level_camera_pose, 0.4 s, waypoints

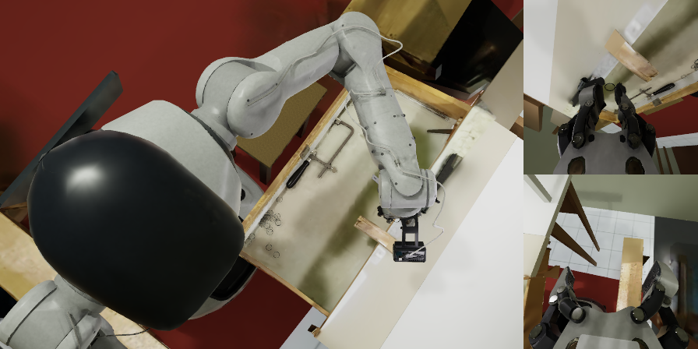R 26 1069 -361, 72 57 -40, -47 -2 -88, 120. L 329 1118 144, 20 97 -12, -98 20 1, 17. Camera 1371, 0 98 22, 100 0 0
R506767160572557460453498412120 L582780286520597488402520501017

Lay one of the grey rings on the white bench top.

L619783296523597493403523511015
